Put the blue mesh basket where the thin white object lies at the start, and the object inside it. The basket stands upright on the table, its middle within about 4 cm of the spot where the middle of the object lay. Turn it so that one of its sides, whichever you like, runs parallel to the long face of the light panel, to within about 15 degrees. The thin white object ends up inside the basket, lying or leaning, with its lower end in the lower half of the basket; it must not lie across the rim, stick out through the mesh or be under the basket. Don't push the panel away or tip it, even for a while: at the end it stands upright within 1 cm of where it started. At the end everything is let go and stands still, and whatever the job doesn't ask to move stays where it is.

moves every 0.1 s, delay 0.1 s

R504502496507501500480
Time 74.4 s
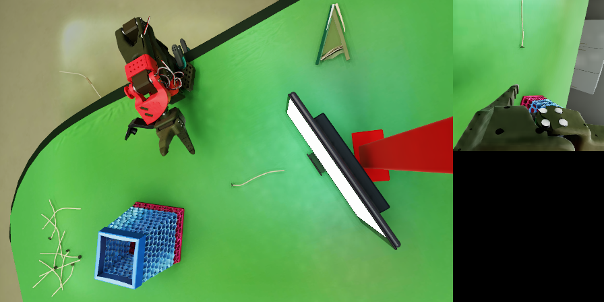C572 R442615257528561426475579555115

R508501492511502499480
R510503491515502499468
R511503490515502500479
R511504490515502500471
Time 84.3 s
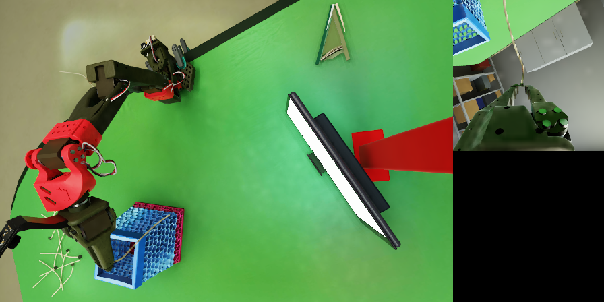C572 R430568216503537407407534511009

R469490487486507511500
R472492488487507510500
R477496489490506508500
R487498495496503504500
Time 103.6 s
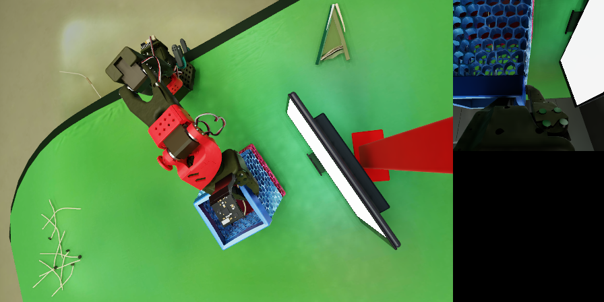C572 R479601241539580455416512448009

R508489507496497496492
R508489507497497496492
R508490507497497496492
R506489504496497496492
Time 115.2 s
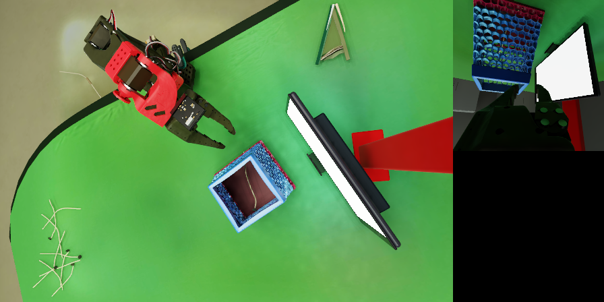C572 R467596263549575455440491420020

R495508502497488513495
R495508502498488513500
R495508502498487513495
R495508502498487512495
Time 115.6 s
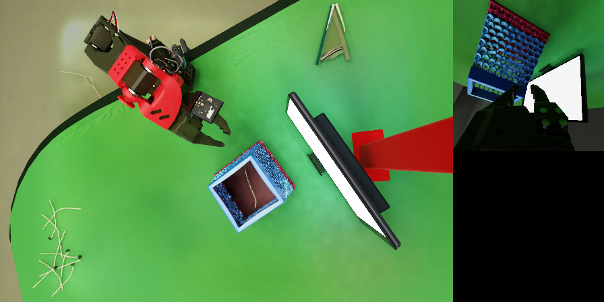C572 R465600265541583462460479411014

R495509502499487512495
R495509502500486512500
R495508502500486512500
R495508502500486511500
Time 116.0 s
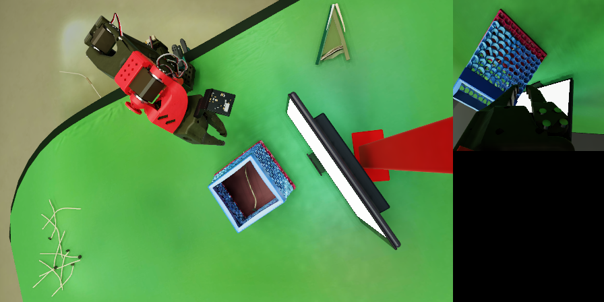C572 R463605266532590470484474405009

R496510502500485511500
R496510502501485511500
R497515501502485511500
R498520500502485510500
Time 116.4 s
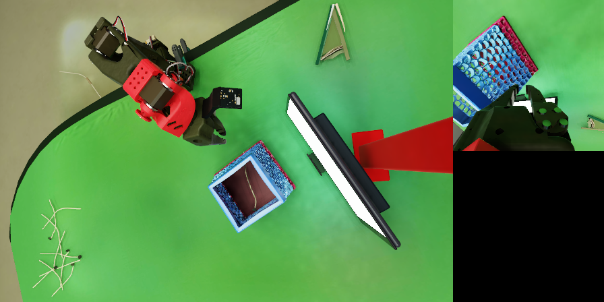C572 R461610267523595479510476403009

R500526499502486509495
R502528499503489508495
R501524499503492506495
R502519499502493504500
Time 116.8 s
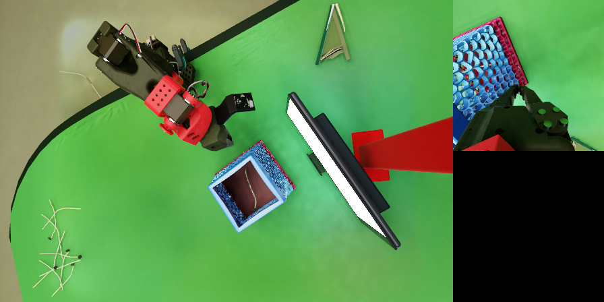C572 R462620267515598486528482406000

R502516499501494503500
R502513500501495502500
R502510499501496502500
R502508499500497501500
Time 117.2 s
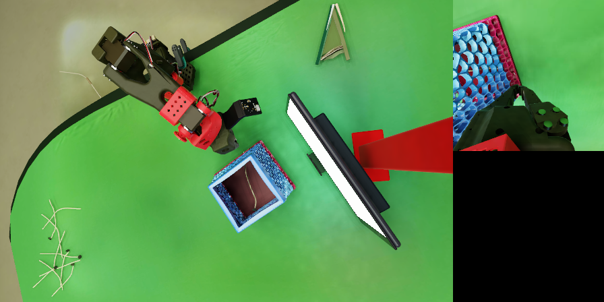C572 R462626266511599490535487407000

R502507499500497500500
R502506499500497501500
R502506499500497501500
R502505499
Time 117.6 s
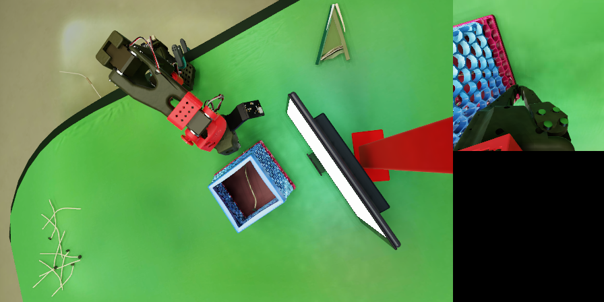C572 R462629267508599492538490408000

R503502498
hold
R502499499
R502498499
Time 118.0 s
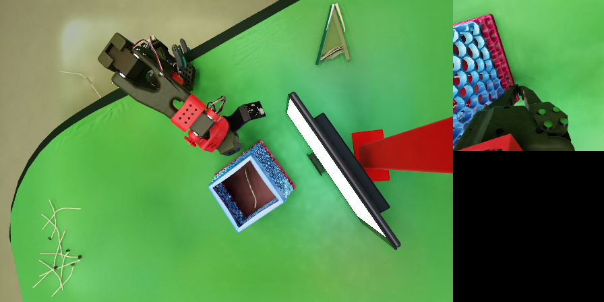C572 R462630266508599492538490408000

R502498499
R502498499
R502498499
R502498499
R501499499
R501499499
R502498499
R502498499
R502498499
R502498499
R502498499
R502498498
R502498499
hold
R501498499
R502498499
R502498499
R502498499
R501498499
R502498498
R502498499
R505498498499498499500
R507498497
R506499497
R505499497
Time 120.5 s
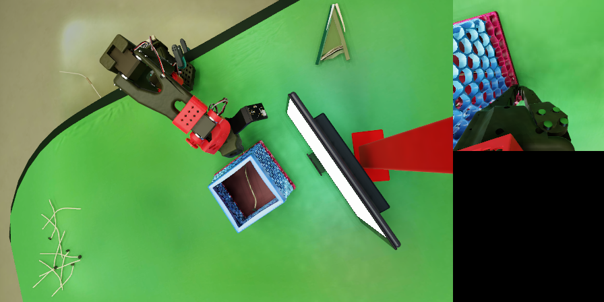C572 R463630265509599492538489408000

R504499497
R504498496
R504498496
R504498496
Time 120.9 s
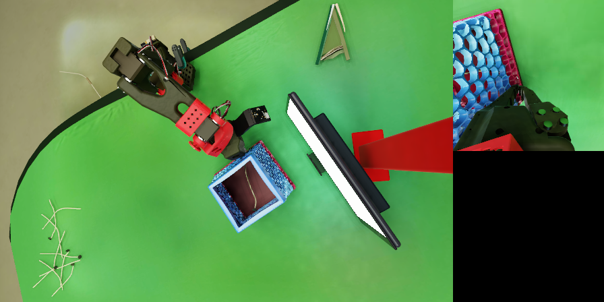C572 R465630264509599492538489408000

R503498498
R502498498
R502498498
R502498500
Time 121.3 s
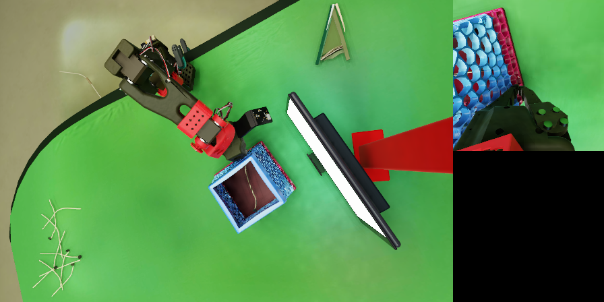C572 R465630263509599492538489408000

R502498499
R502498499
R502498499
R502498499
R501498499
R502498499
R502498499
R502498499
R502498499
R502498500
R501498499
R501498500
R501499500
R502498499
R501498499
R501498500
R502498499
R502498499
R501498500
R502498500
R502498499
R498499502
R494500504
R495500504500500500500
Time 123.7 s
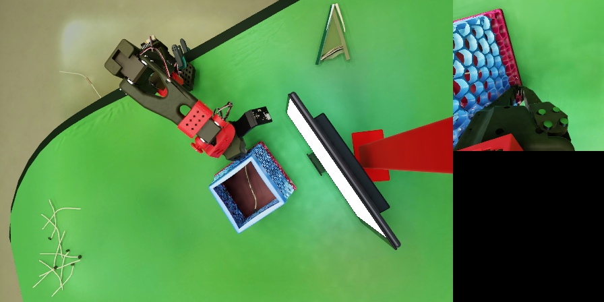C572 R463631265507600493539491408000

R497499499499501499500
R497500497499502499500
R497501496500503500500
R496502494500504500500
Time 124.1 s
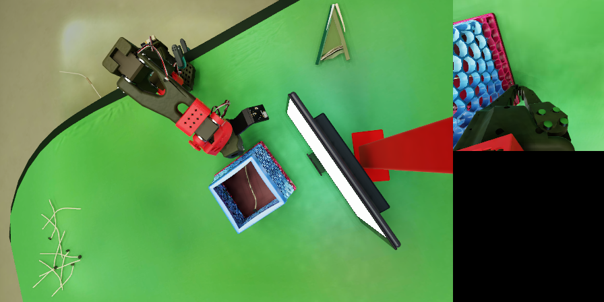C572 R462631265507600494538491408000

R496502496500503500500
R498501498
R501498497
R501498497
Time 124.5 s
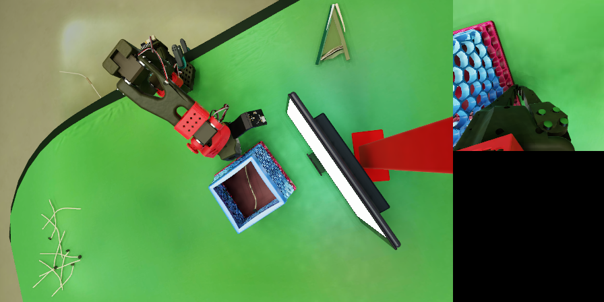C572 R461632264506600495535493407000

R500499498
R501498498
R501499498
R501499498
hold
R501498498
R501498498
R502498498
R501499498
R500499498
R500498499
R501498498
R502498497
R501498498
R500498498
R501499498
R501498497
R501498498
R501499498
R500498499
R501498498
R501499498
R503498495
R504499493
R506498494
R506498498499498499500
